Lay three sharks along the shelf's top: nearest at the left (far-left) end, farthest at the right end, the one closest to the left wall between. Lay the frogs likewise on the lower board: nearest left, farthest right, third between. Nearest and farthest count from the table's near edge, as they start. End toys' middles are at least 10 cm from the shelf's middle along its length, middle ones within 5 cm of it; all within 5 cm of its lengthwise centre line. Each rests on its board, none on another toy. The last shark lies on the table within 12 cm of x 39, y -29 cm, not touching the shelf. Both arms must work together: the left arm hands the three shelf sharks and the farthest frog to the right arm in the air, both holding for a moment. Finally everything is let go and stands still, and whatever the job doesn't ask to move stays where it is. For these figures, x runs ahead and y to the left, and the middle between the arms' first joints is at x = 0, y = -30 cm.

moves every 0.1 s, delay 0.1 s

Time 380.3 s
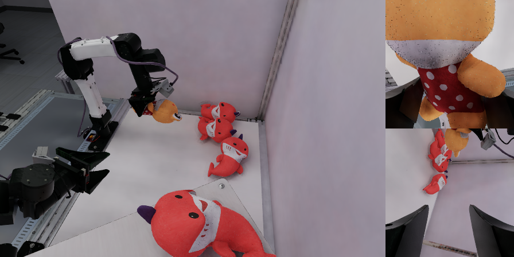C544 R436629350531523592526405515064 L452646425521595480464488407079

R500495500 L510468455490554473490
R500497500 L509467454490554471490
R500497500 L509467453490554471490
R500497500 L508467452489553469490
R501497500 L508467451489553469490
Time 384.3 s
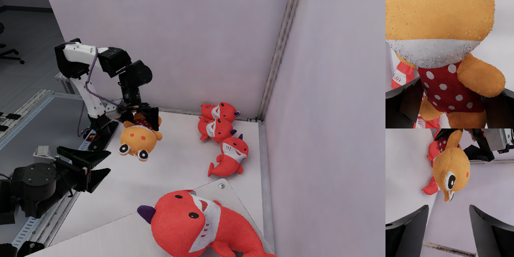C544 R438629351530522593527405514064 L456644392518575437408536517079

R525510536503498501500
R520504535503500498500
R514497528503502497500
R512492523503503496500
R512493518502504497500
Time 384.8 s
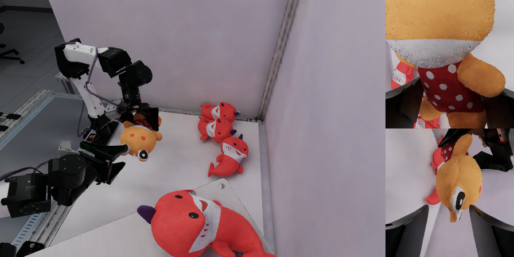C544 R444635363525523594530406515064 L456644392518575437408536517079

R512496516502503497500
R509498512501503498500
R507498508501503499500
R505497505501503499500
R504495504502502499500
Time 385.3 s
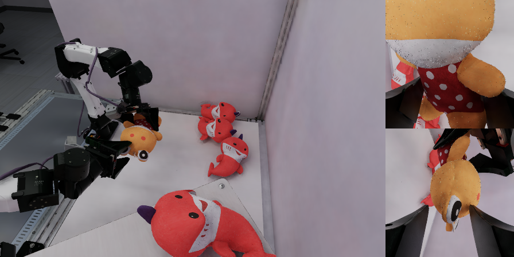C544 R446635366526522594529405515064 L456644392518575437408536517079

R503496504502502499460
R503497504501502499460
R503497504501501499460
R501499504501501499472 L499499498
R501499505501501499475 L499499497
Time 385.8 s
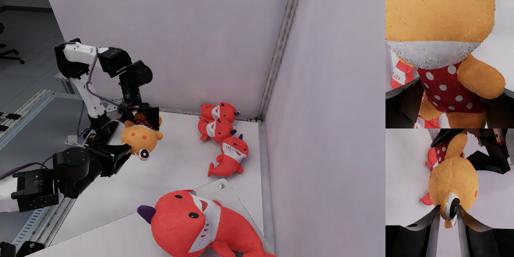C544 R447634366527522594528405514025 L456645393519576437408536516079

R501499505501501499477 L499499497
R501499505501501499477 L498499497
R501499505501501499477 L498499497
R501499505 L498499497
R501499504 L499499497
R501499504 L498499497
R501499504 L498499497
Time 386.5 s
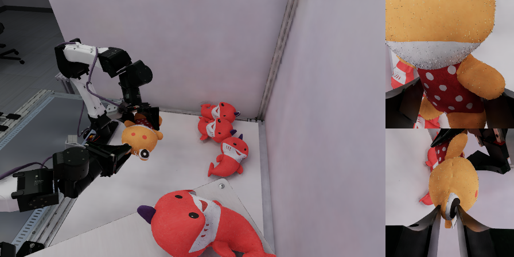C544 R447634366528522594528405514023 L456645393519576437408536516079

R501499504 L498499497
R501499504 L498499497
R501499503 L498499497
R501499503 L498499497
R501499503 L498499496
